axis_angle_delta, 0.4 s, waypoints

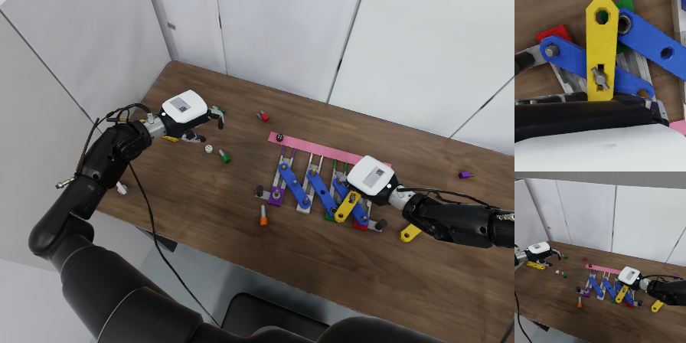R 441 -65 44, 3 -3 -100, 32 95 -2, 29, tips -46 133 169, -43 178 166, -39 122 101, -55 121 97, -76 122 92. L 446 354 132, 12 -34 -93, 73 -60 32, 44, tips 30 126 178, 28 186 176, 27 120 107, 46 120 106, 67 124 106. Camera 56 99 807, 42 13 -90, 31 -95 0

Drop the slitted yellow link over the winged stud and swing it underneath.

right position: -0.6 -0.8 0.2; rotation: 0.11 0.05 -0.99 18.3; gripper: 1.4; thumb: 0.0 0.0 0.0; index: 0.0 0.0 0.0
left position: 0.0 0.1 -0.1; rotation: 0.68 -0.72 0.15 0.3; gripper: 4.4; thumb: 0.0 0.1 0.0; index: 0.0 0.0 0.0
